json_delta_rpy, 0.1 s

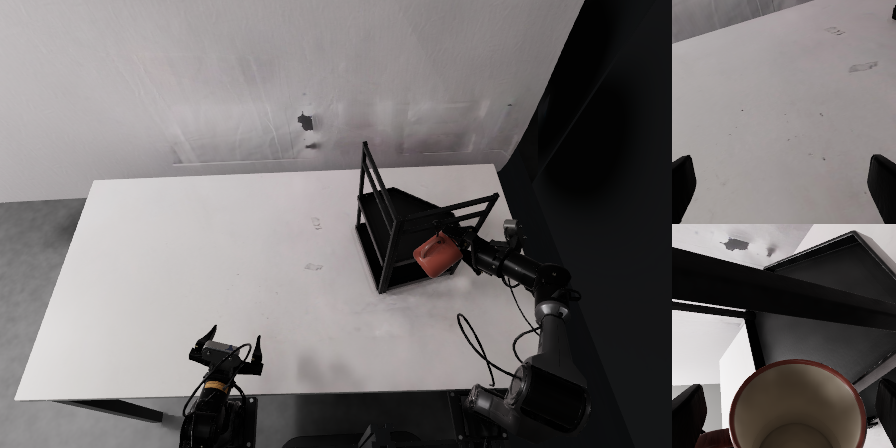R 347 -259 247, 71 56 -43, -14 -49 -86, 100. L 171 276 140, 91 -11 -40, -21 -96 -20, 100. Camera -97 26 1062, 53 0 -85, -3 -100 -2

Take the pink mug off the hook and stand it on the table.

{"right": {"position": {"x": -0.1, "y": 1.4, "z": -1.3}}}
